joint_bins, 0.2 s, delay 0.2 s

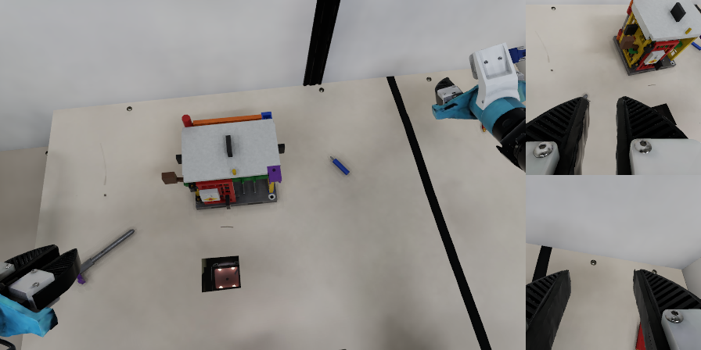R joints -23 107 -68 -68 -10 41, 520 -464 130, 84 -19 -51, -1 -94 33, 54. L joints 26 52 -39 -50 62 58, 253 232 201, 65 -44 -62, -35 -90 26, 20. Camera 119 -21 686, 41 -5 -91, -13 -99 0

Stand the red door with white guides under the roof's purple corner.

120 133 127 129 125 136 148 128 128 128 128 128 128 57
